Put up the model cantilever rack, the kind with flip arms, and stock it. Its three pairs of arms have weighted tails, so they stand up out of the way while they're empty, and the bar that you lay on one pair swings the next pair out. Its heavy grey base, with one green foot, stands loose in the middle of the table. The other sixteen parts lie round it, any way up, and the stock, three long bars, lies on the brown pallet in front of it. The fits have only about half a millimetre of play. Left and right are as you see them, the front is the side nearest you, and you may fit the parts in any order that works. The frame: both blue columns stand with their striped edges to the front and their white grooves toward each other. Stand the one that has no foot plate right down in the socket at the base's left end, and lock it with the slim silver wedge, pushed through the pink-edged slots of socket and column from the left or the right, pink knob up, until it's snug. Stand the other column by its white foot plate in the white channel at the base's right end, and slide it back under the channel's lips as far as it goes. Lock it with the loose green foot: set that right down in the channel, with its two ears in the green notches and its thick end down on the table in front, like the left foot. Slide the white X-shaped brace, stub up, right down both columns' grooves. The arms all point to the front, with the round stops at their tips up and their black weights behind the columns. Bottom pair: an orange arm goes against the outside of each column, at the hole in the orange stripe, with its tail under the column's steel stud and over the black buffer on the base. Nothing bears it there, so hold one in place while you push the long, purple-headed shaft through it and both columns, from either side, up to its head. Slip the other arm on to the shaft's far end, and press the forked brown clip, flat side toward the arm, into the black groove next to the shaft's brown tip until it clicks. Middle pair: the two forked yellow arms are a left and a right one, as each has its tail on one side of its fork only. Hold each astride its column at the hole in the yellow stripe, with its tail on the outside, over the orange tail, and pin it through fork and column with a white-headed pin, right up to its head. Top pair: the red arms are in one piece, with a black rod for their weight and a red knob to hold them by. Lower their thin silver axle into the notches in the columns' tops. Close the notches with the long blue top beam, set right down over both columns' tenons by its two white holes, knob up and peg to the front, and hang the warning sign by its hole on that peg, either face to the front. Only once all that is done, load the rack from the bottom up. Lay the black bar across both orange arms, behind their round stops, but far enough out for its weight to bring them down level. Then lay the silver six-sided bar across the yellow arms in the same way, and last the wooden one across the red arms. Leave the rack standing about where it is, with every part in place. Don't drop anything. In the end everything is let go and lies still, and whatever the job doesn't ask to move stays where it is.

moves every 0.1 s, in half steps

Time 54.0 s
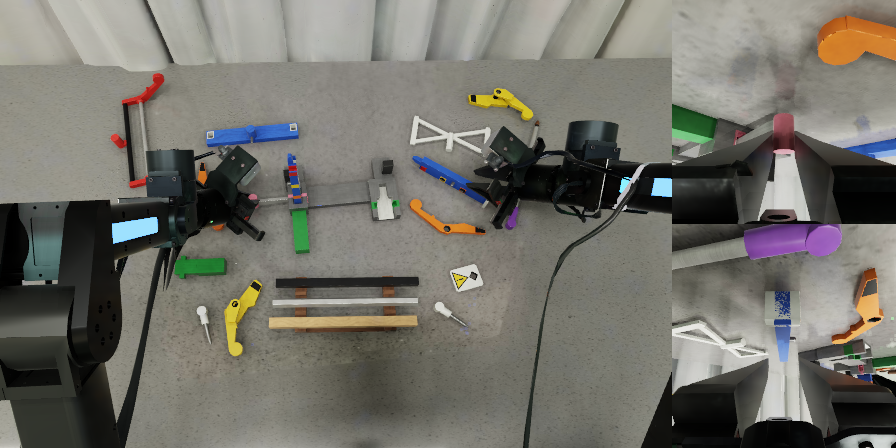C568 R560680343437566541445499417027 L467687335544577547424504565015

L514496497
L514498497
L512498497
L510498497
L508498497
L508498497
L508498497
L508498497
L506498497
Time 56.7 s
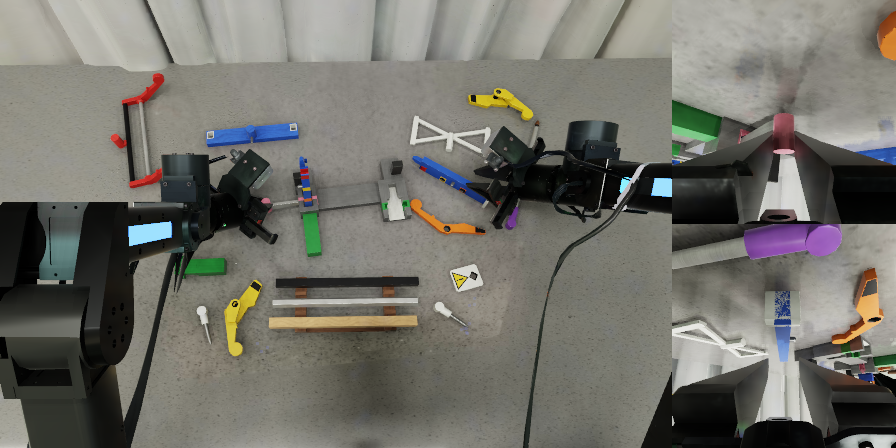C568 R560680343437566541445499417027 L473687334547576545424508565015

L505494513503496506490
L505494513503496506490
L507494513503496506490
L507496513505496507490
L505496515505496507490
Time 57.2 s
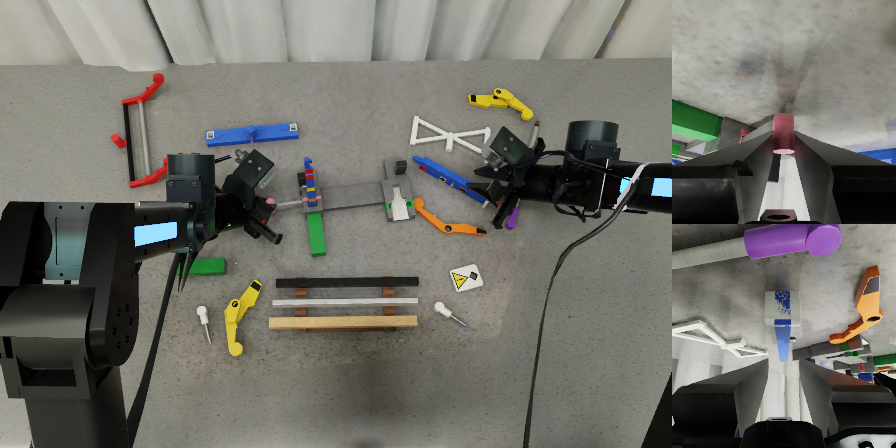C568 R560680343437566541445499417027 L475687334548576545425509565015

L501494514505496507490
L497494514505494509490
L495496514505494509490
L494496516505494509490
L495496514505494509490
L493496513505496507490
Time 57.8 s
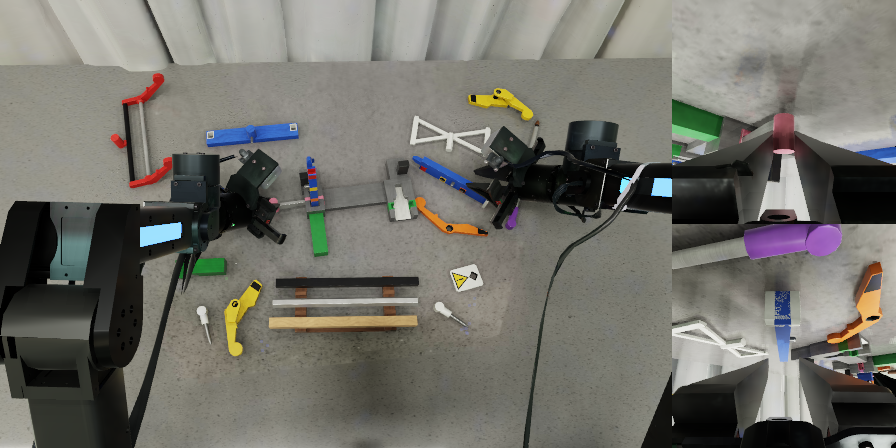C568 R560680343437566541445499417027 L476687334547576545425508565015

L491496513503496506490
L487498511504496504490
L487498511504494504490
L487498511504496504490
L487498511504496504490
L487498509502496504490
L487498509502496504490
L482500504
L480500500500500500490
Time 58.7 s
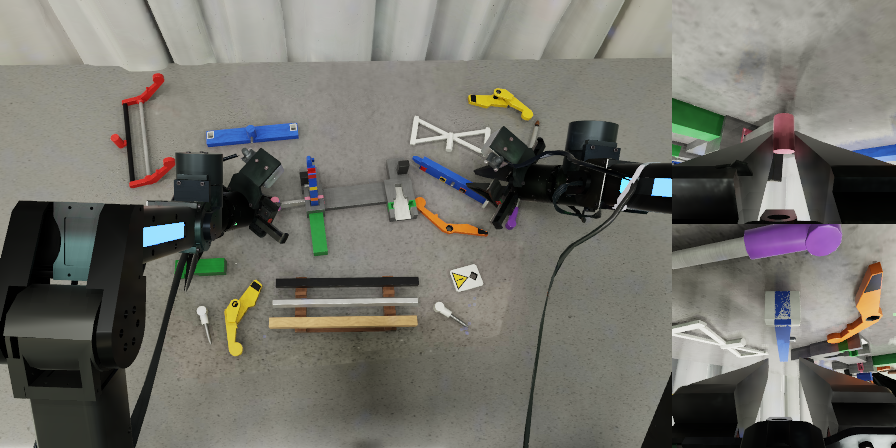C568 R560680343437566541445499417027 L477687334546576546425507565015

L476500496
L480502494
L484502494
L490500495
L490500497
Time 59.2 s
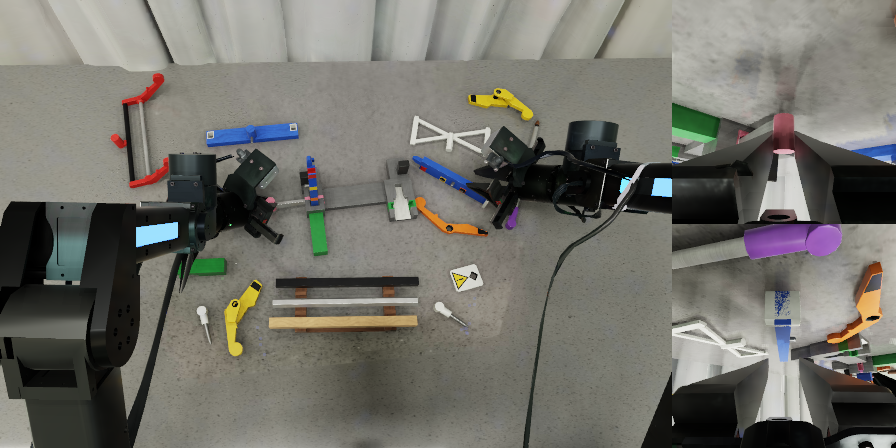C568 R560680343437566541445499417027 L475687334546576546425506566015

L490500497
L492500497
L496500498
hold
hold
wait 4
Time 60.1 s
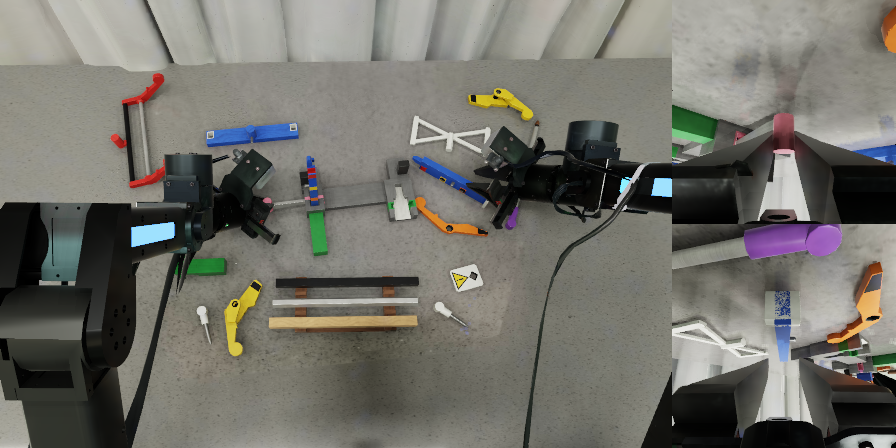C568 R560680343437566541445499417027 L473687334546576546424507565015

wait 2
R482496496500494498500
R466490497498488496500
R446492495497480492487
R443498490495476487487
R445516489492472483485
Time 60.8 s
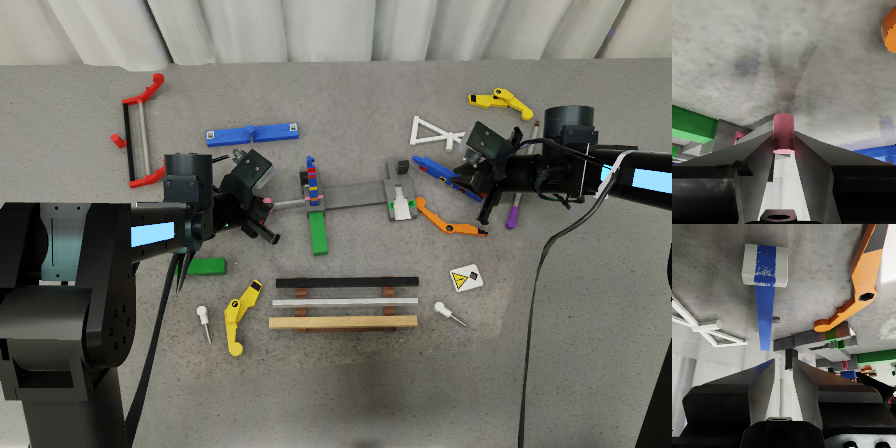C568 R550678343435569532457502410012 L473687334546576546424507565015

R449528489492470483491
R467530485491478487500
R477534484491482489496
R483534490493484489500
R481536490493484489500
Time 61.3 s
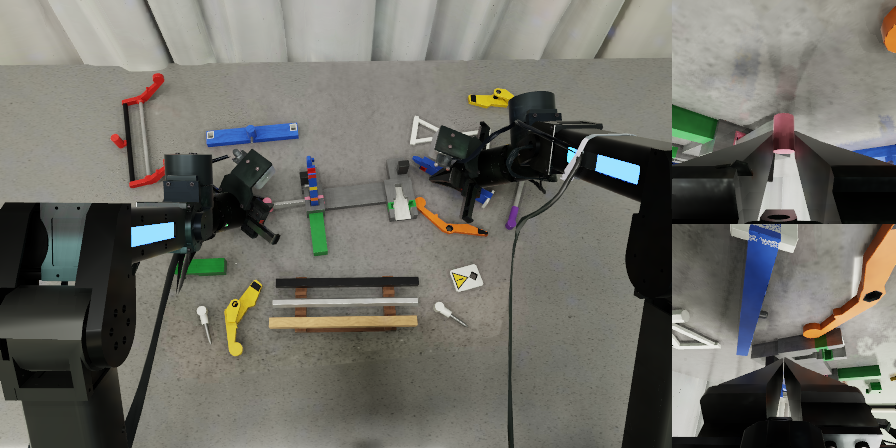C568 R543682342437575519473502404000 L473687334546576546424507565015

R485528488493490493500
R491526491494494495500
R495526491496496496500
R493528491496494496500
R493526493496494496500
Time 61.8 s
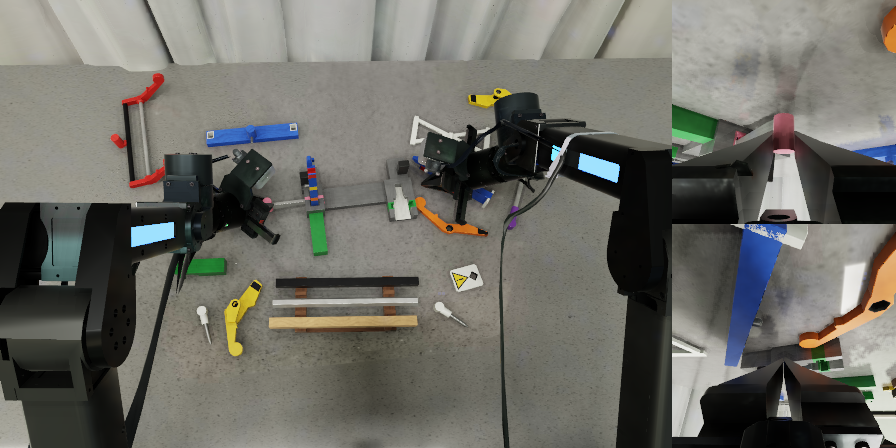C568 R540686342438577515478501403000 L473687334546576546424507565015

R493526493494496495500
R493526493494496495500
R495522491494498495500
R499516490
R501512492
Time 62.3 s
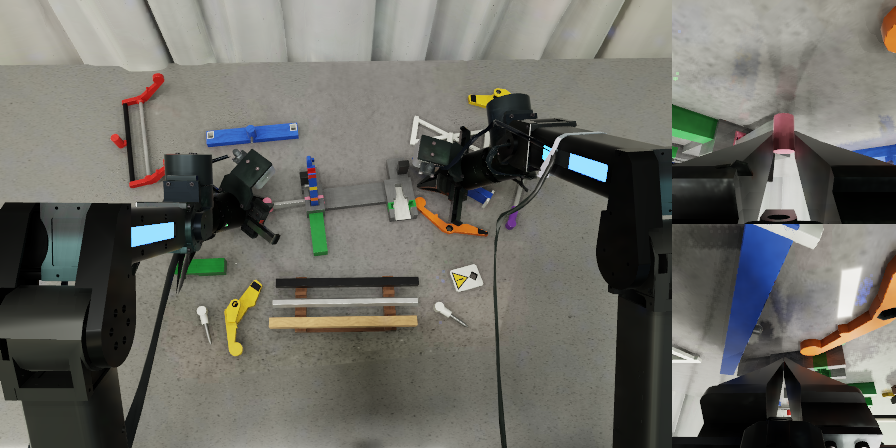C568 R539688342439578514480501402000 L473687334546576546424507565015

R501512492
R501510494
R501510494
R501510494
R500506496
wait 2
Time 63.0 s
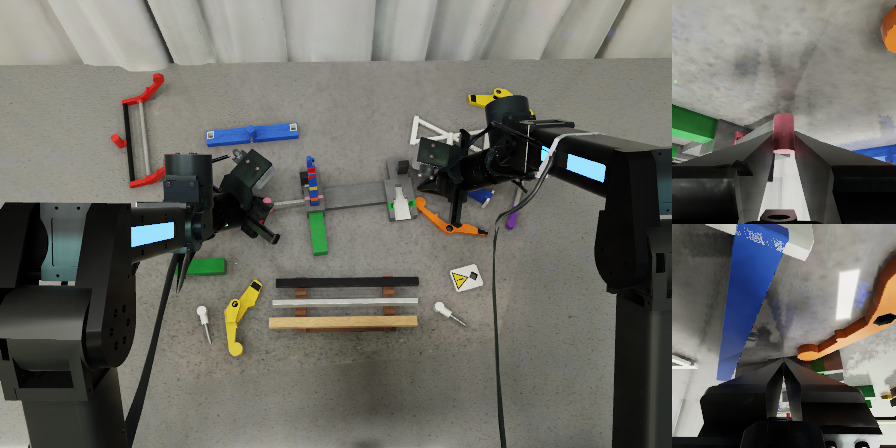C568 R539689342439579512480500402000 L473687334546576546424507565015

hold
R494502499
R488500499 L502500500502500502490
R484500498
R486500499 L502498500
R490498501 L502498500502500504490
R486496501
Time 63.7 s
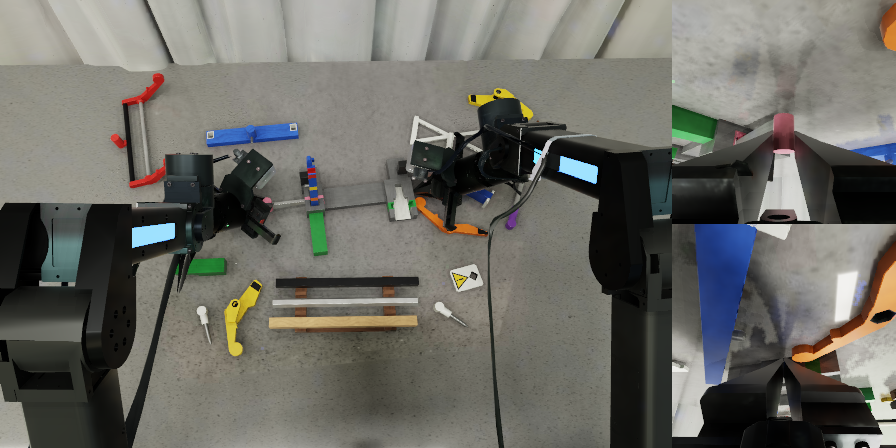C568 R538690341441580512480499402000 L473687334545576546424506565015

R484494500
R480492500
R476490500501498506500
R472490499501498506500
R468490499503496506500
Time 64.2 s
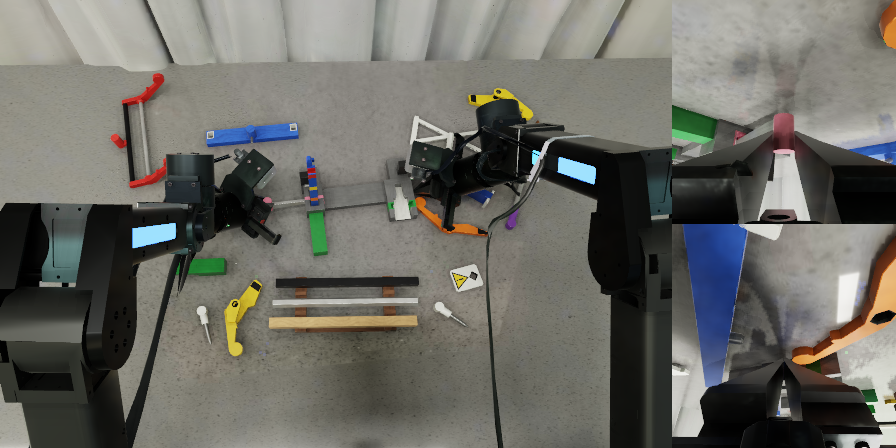C568 R538691341442580512478499403000 L473686334545576546424505565015

R466490499503496506500
R462488498503496506500
R460488496501494506500
R462488494501494508500
R465490493501494510500
